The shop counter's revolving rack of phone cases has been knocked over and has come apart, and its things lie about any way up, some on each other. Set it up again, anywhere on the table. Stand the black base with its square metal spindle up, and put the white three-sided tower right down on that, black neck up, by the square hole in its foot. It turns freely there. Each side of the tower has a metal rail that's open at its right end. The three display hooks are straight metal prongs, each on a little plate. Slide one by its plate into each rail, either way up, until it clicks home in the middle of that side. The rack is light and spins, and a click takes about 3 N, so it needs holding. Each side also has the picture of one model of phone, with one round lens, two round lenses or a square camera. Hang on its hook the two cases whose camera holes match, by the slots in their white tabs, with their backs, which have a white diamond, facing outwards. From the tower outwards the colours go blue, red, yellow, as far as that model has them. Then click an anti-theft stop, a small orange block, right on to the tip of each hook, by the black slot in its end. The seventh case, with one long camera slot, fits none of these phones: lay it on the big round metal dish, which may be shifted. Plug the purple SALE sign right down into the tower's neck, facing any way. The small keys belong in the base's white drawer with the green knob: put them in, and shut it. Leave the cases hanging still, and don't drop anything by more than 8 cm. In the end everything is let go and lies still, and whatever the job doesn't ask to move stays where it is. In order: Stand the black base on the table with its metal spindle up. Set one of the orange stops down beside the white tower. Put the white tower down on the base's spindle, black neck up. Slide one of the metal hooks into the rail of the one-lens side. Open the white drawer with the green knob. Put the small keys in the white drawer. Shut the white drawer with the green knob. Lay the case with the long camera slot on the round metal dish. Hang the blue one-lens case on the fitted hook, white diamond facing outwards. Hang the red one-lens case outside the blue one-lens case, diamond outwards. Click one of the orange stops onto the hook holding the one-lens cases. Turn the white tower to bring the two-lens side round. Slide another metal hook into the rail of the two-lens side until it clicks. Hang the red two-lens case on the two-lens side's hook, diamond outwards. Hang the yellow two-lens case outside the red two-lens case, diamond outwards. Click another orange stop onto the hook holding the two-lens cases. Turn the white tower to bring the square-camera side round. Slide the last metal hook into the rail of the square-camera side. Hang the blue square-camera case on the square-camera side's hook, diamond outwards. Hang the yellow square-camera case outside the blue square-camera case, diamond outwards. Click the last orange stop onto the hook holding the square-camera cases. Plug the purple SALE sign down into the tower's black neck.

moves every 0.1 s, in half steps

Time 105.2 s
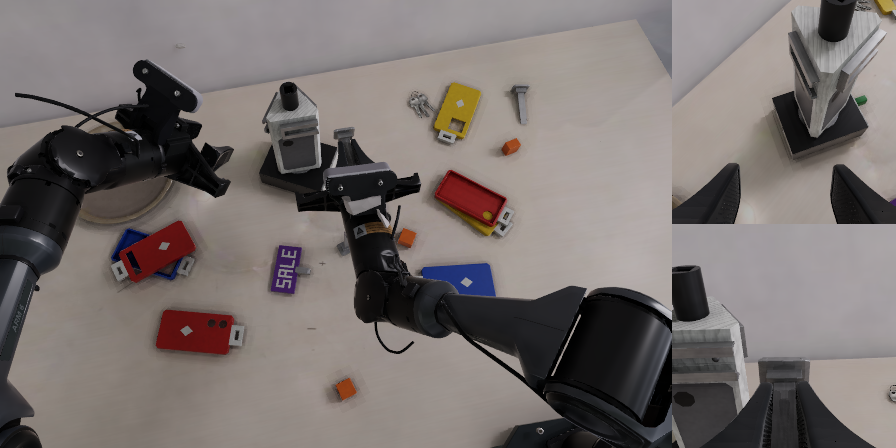C567 R506652339483517597599501517011 L462643338542571557576506436050

R475510542 L560446525505526477500
R481512525497498495490 L565454530508526479500
R488514510497496495490 L570464535508524481500
R492516500497496495490 L568474537510522484500
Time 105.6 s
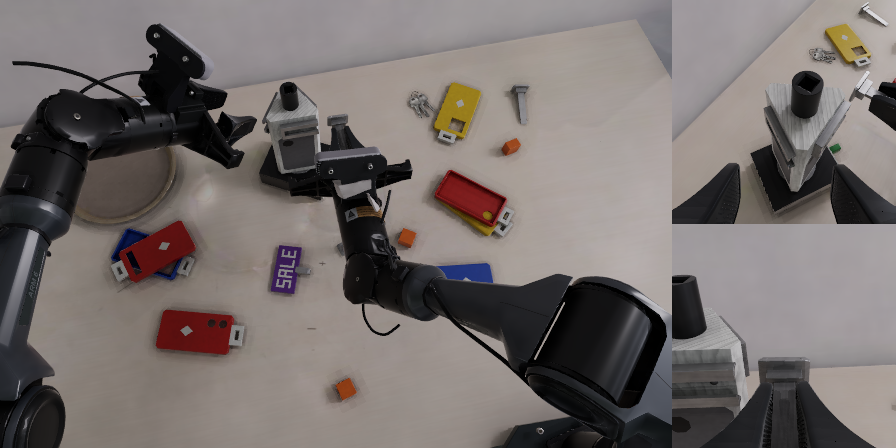C567 R504652343484517597599501516011 L472635345556562555569501428050

R494514499497496495490 L566498536506518489500
R492512498496496497490 L560516535504512493500
R492510498496496497490 L542518525501508496500
R493510496 L534520521
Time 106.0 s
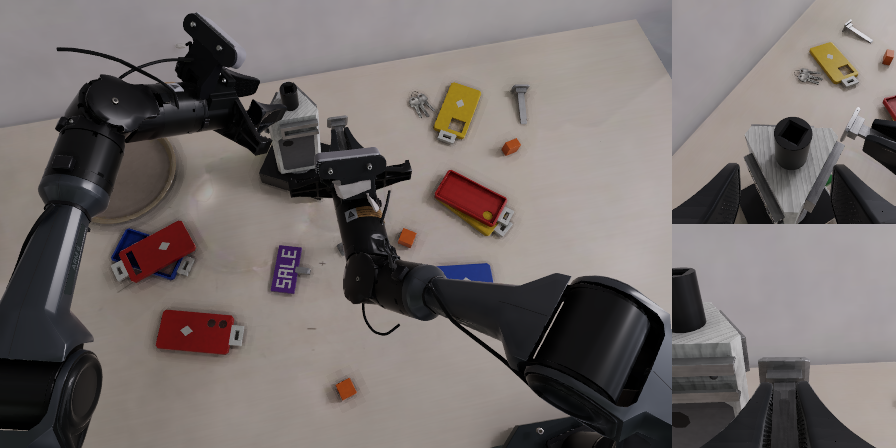C567 R504652343483518597599501517011 L480638350561559553565501424050

R494506499 L528516520
L525514517
L520512514
L516510513
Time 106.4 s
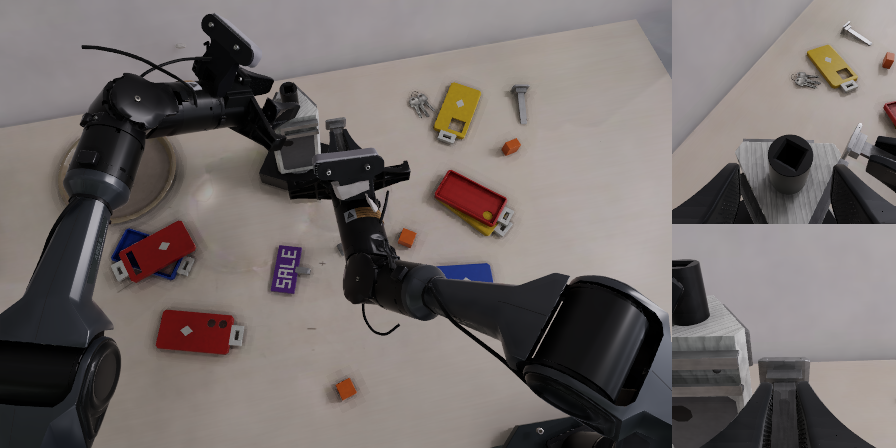C567 R504653343483519597598500518011 L484641353563558552564500423050

L512508513
L512506511
L510506510
L512506511
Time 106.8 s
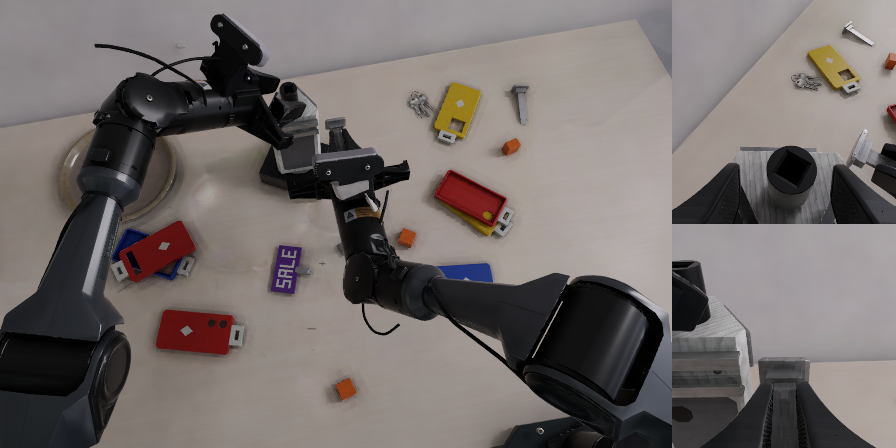C567 R504653343482519597598500518011 L486643355563558552564500423050

L512506511
L509504508
L505502505
L501498504
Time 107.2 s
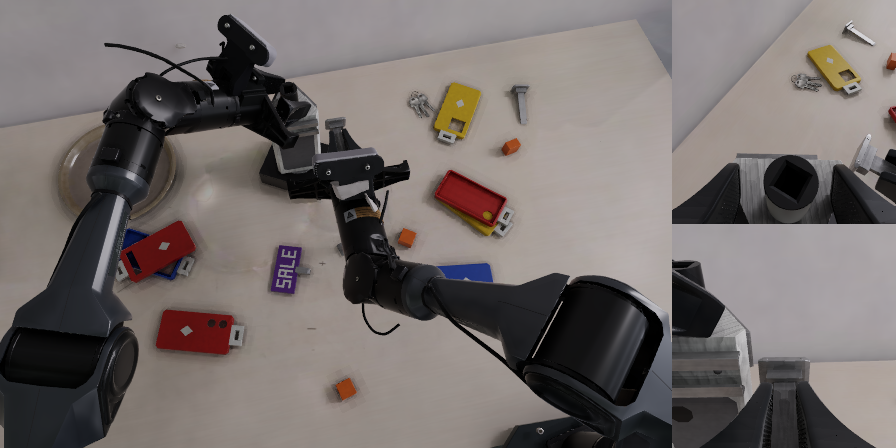C567 R504653343482519597598500518011 L488644356563558552564499423050

L499496504
L500496502
hold
hold
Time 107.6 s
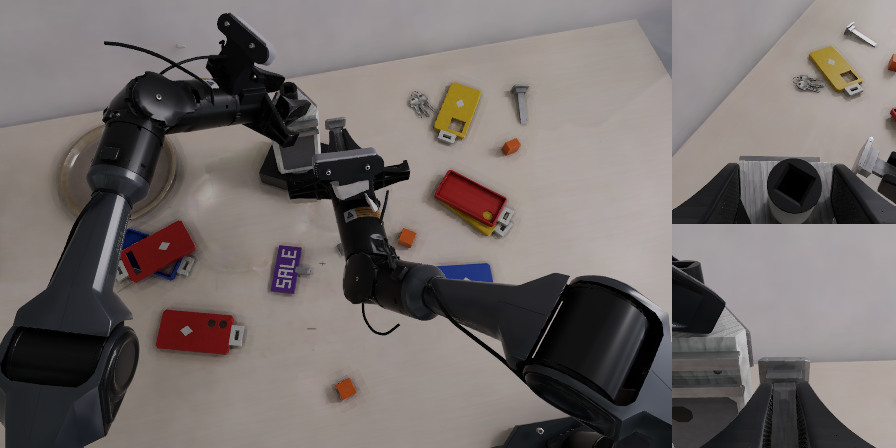C567 R504653343482519597598500518011 L487644356562558552564500423050

hold
hold
hold
hold
L501500496500500500506
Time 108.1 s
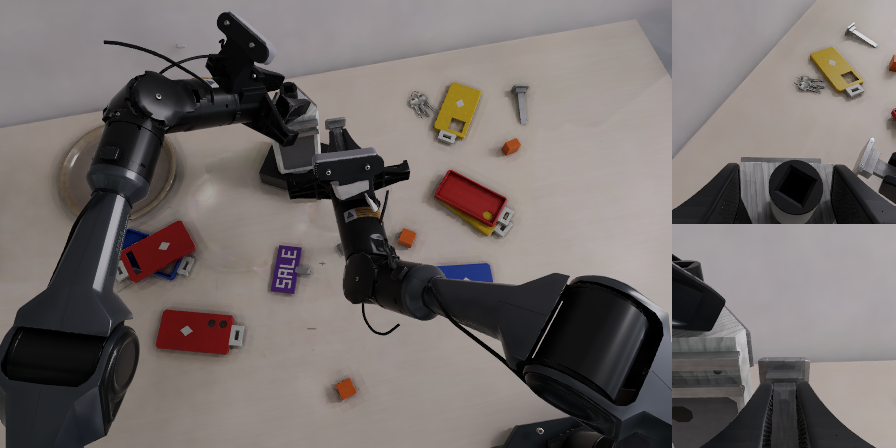C567 R504653343482519597598500518011 L487644356562558553564500423051

L504498493500500500506
L504498493
L503494495
L502488498
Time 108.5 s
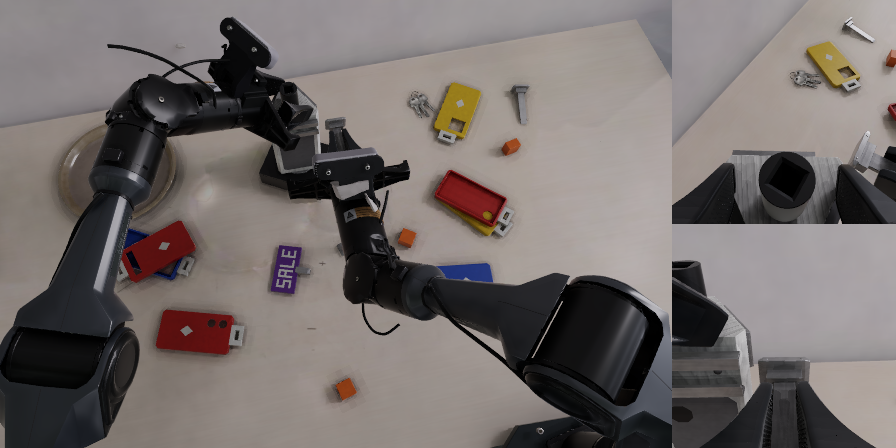C567 R504653343482519597598500518011 L488645355562559551564499423055

L500488500
L500488500
L500488502
L500490502
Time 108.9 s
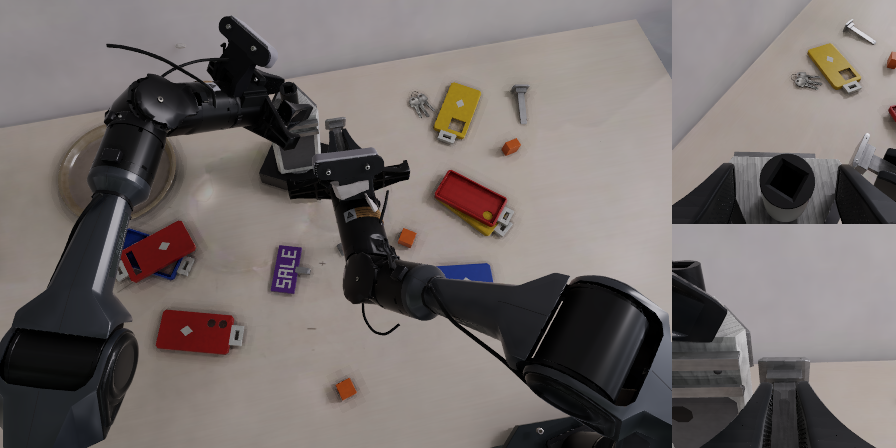C567 R504653343482519597598500518011 L488644355562559552565500424055

L500494500
L502496500
hold
hold
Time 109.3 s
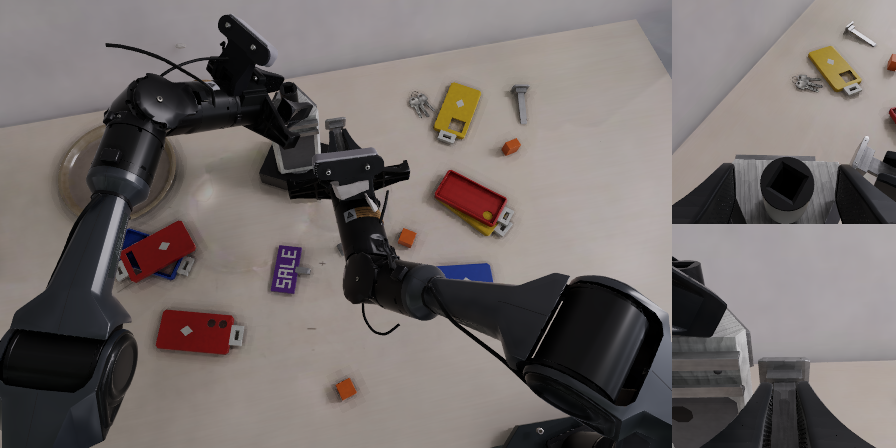C567 R504653343482519597598500518011 L488644355562558553565500424055

L500500500500500500460
L500500500500500500460
L500500500500500500460
L500500500500500500477
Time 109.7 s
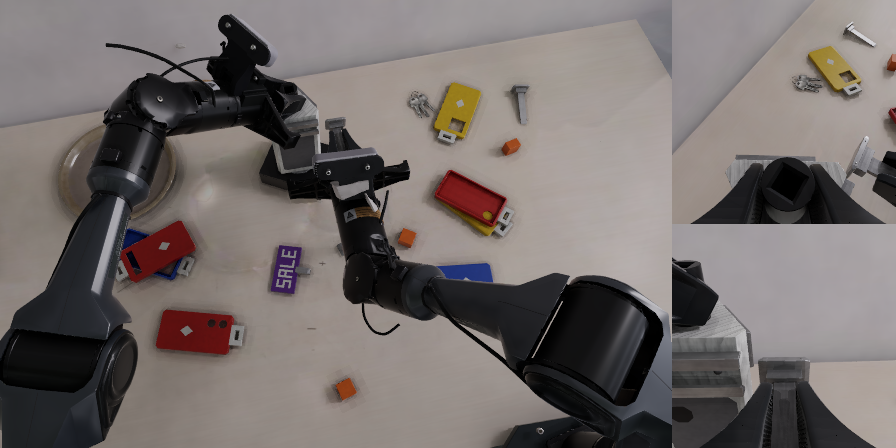C567 R504653343482519597598500518011 L488644355562558553565500424024

L500500500500500500478
L500500500500500500478
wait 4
R494500499
R488500498498500500490
R484500497
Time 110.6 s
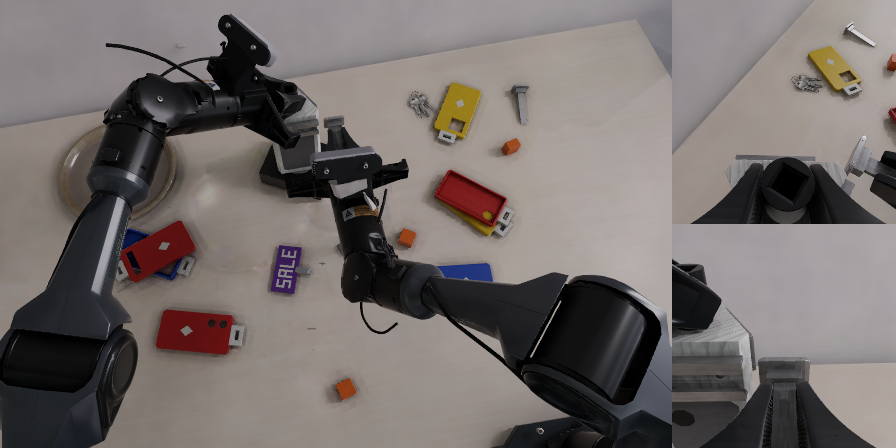C567 R503653343483519597598499518011 L488644355562558553565500424024

R488504498496500499490
R493506496
R496506497
R498506498
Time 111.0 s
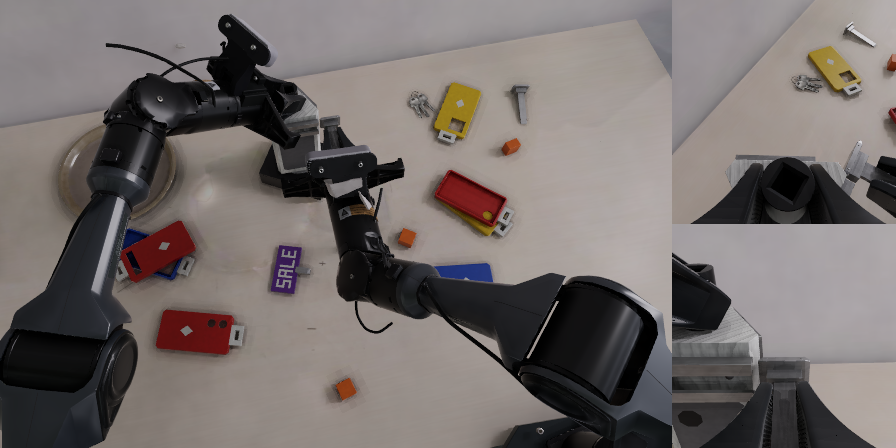C567 R502653343482519596598499518011 L488644355562558553565500424024

R500504498
R500504498
hold
hold
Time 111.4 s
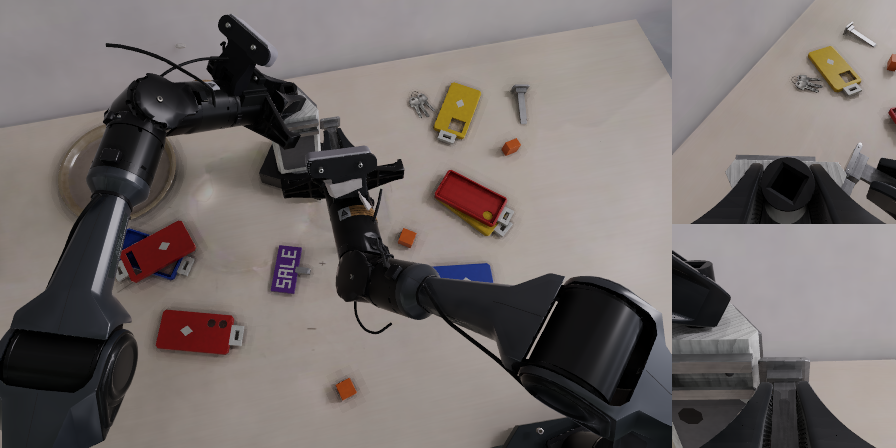C567 R502653343483520596598500518011 L488644355562558553565500424024

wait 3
R500500498
R498500498
R496500497
R496498499
R496498499
R496498501
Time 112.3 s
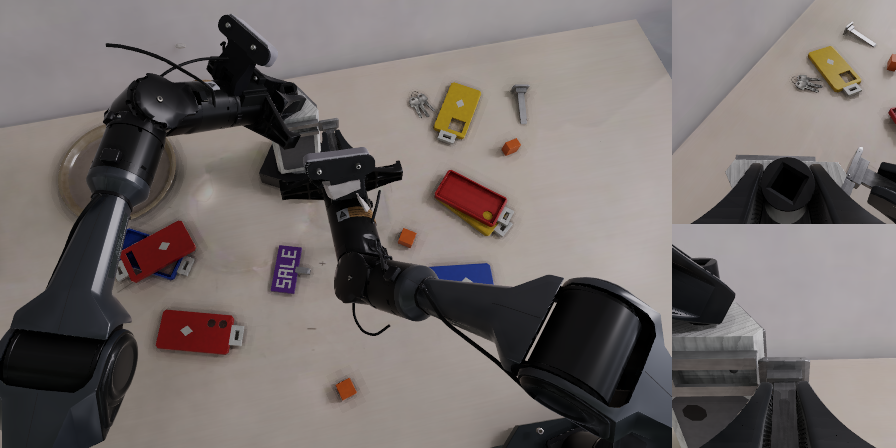C567 R501653343483521596598499518011 L488644355562558553565500424024

R494498501
R490498500500498498490
R486496499500496498490
R488498500
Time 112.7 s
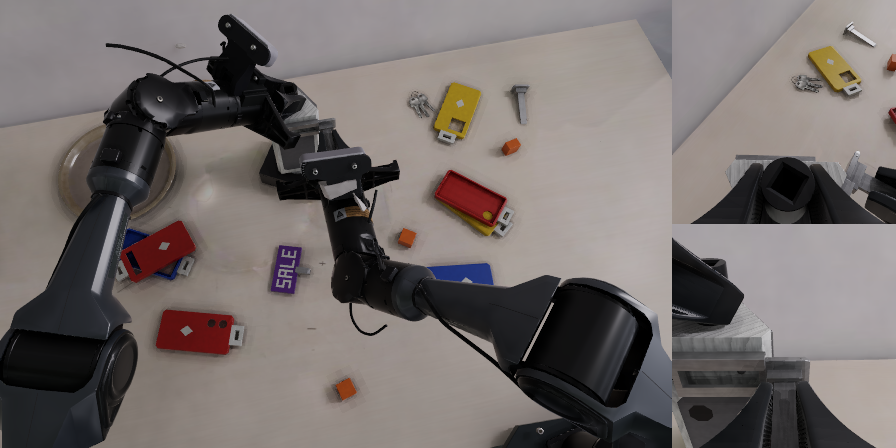C567 R500653343482521596598499519011 L488644355562558553565500424024

R492498498
R494498499
R494498499
R492498498
R494498499
R494498499
R494500499
R494500499
R494500499
hold
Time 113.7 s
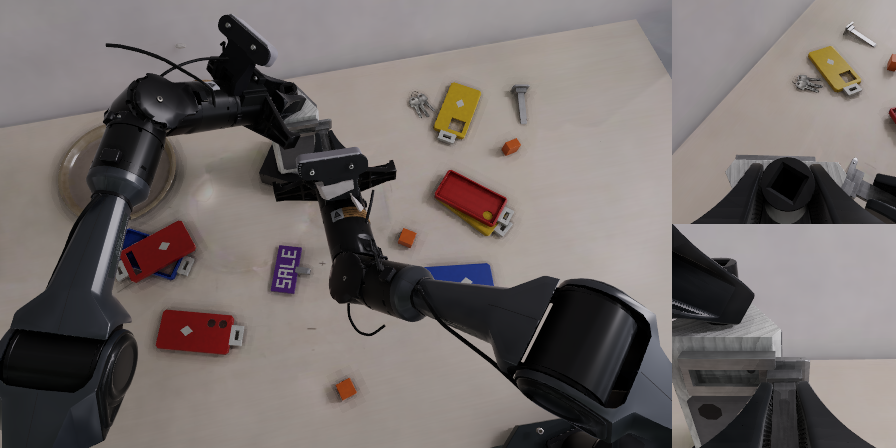C567 R499653342481521596598499520011 L488644355562558553565500424024

R504500501
R504500501
R504500501
R504500501
R500500500
R494500499
R488500498
R484498497500500500490
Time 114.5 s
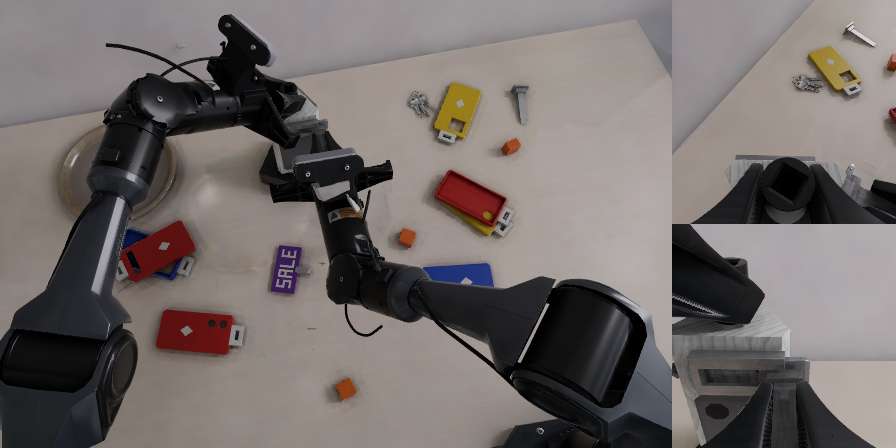C567 R497653342480521596598498520011 L488644355562558553565500424024

R484498497
R480498496500498502490
R475498495
R471498494
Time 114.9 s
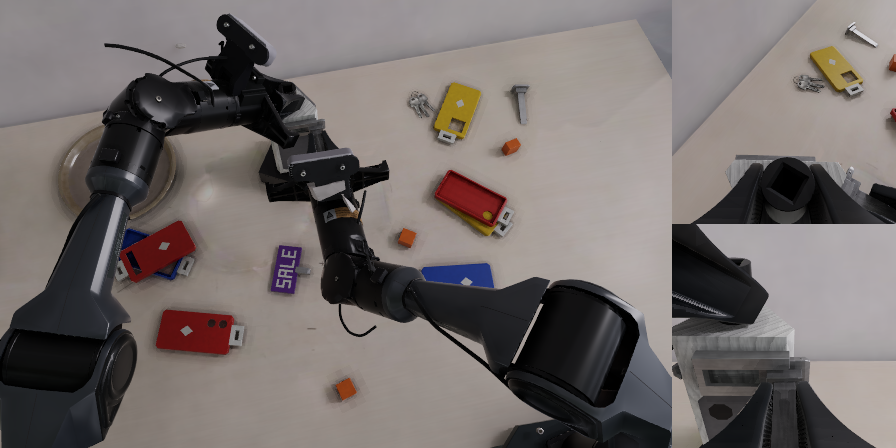C567 R496653342481521596598498520011 L487644356562558553565500424024

R467498491
R471498492
R473498492
R475496493500502502490
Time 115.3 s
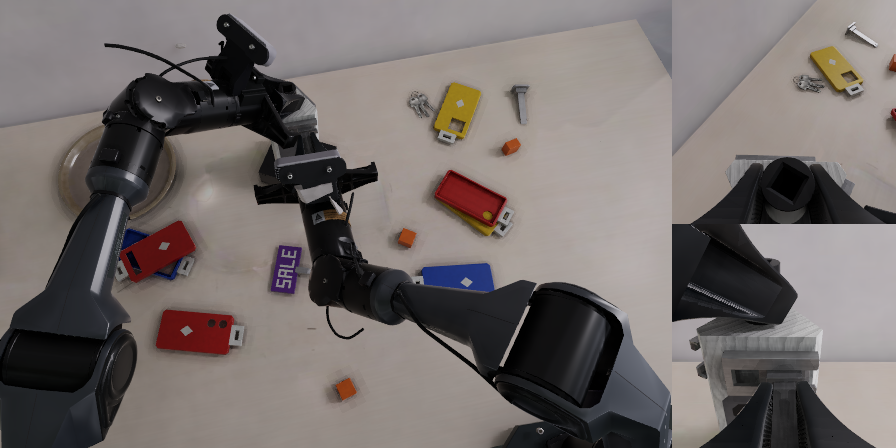C567 R492653341480520596598498521011 L487644356562558553565500424024

R475498493
R477496493
R481496494
R487498495
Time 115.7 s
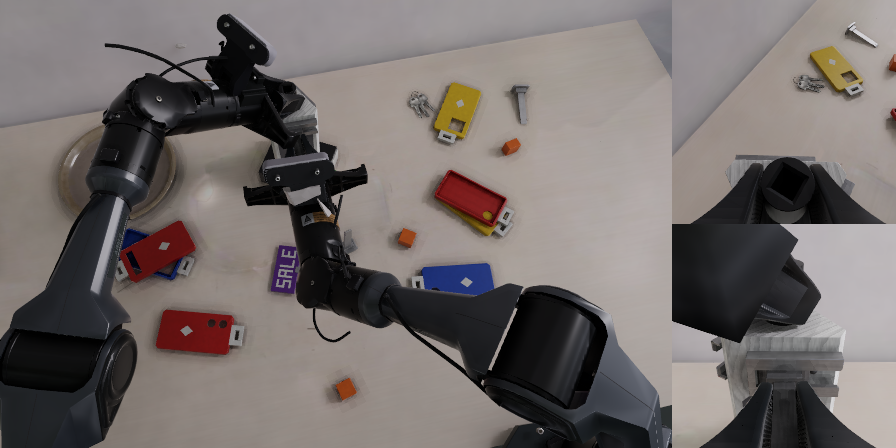C567 R489653341481520596598498520011 L487644356562558553565500424024

R493498496
R495498497
R495498497
R495498497
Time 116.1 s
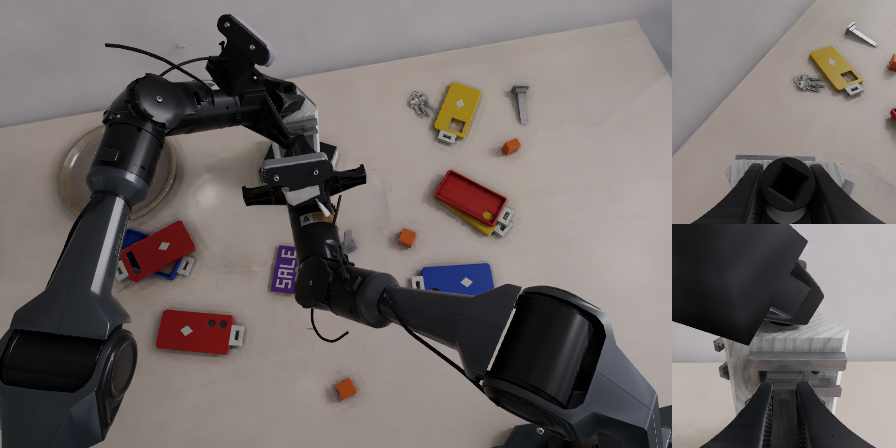C567 R489653341481520596598499520011 L488644356562558553565500424024

R496498497
R496498497
R496498497
R496498497
R496498497
R496498497
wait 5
R498500500500500500522
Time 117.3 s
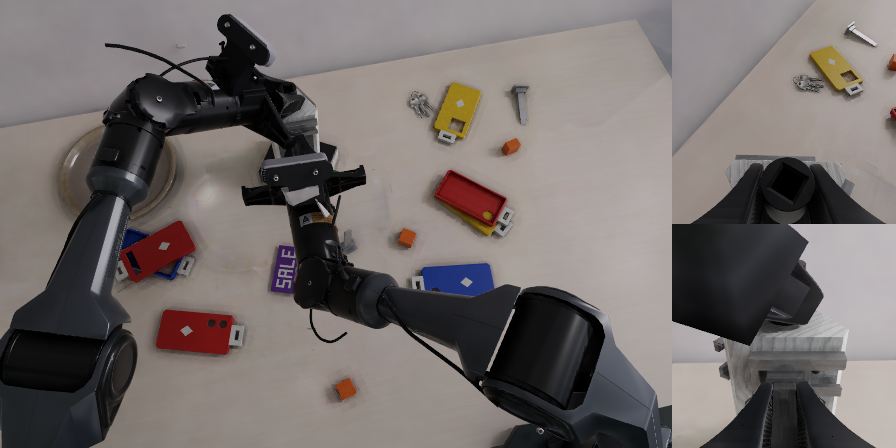C567 R489653340481521596598499519014 L488644355562558553565500424024

R498500500500500500522
R500500500500500500516
R511504508
R512504509
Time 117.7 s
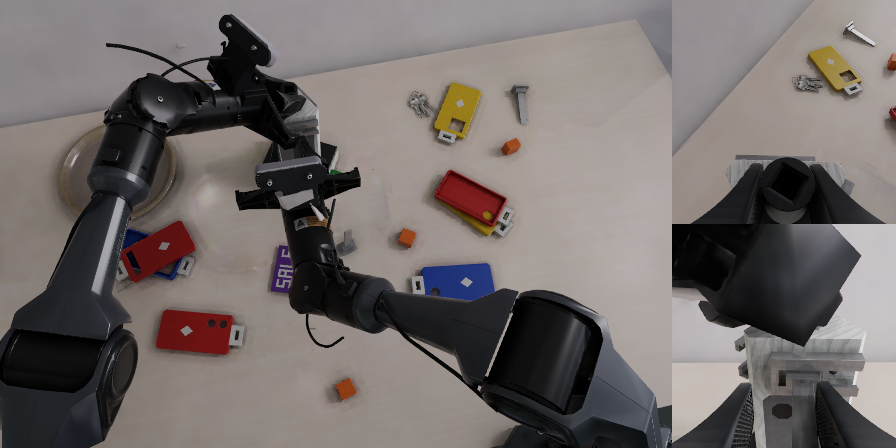C567 R486652339480520596598499521032 L488644355562558553564501423024

R509504508
R509504506
R512502492
R515498479
R517494459
R518482444
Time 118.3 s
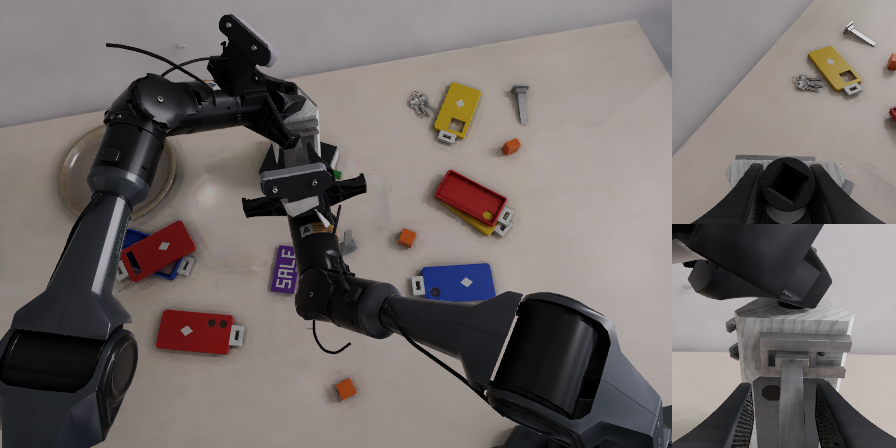C567 R489654336480522596598497521032 L488644355562558553564501423024

R517468428
R521460421503502505500
R518466442
R517436448510494500500
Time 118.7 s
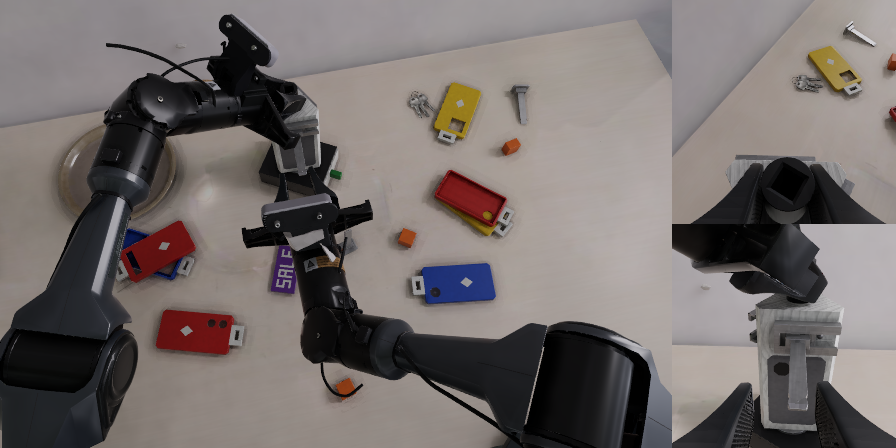C567 R490649324478521595597497523032 L488644355562558553564501423024

R513406446515488495500
R514372462522484490500
R512354480530480486500
R516350501534482483500
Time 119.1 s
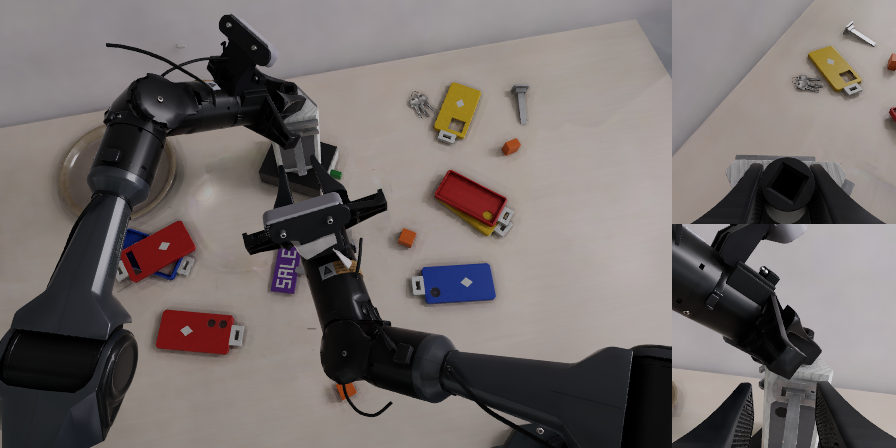C567 R492630320470511595595489531032 L488644355562558553564501423024

R523356517535484479500
R538364532536490475500
R547368538536496473500
R564374546537502471500
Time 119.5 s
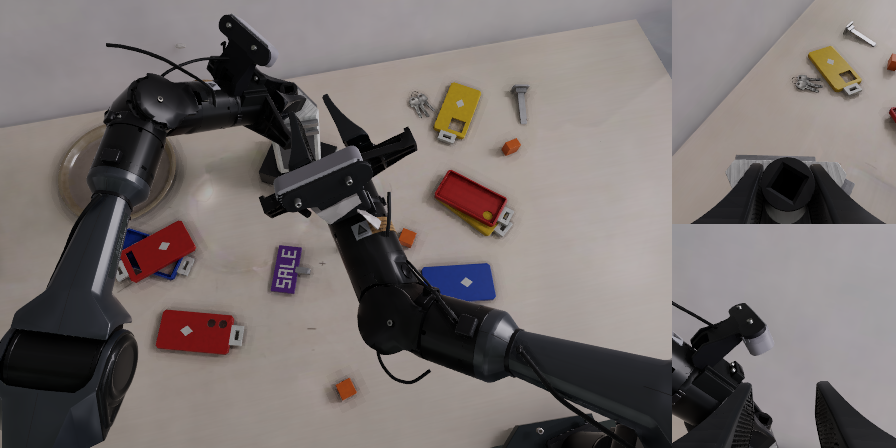C567 R498609326466497594590470532032 L488644355562558553564501423024

R576382548537508469500
R579408545530512472500
R576428538523514476500
R572444535519514479500
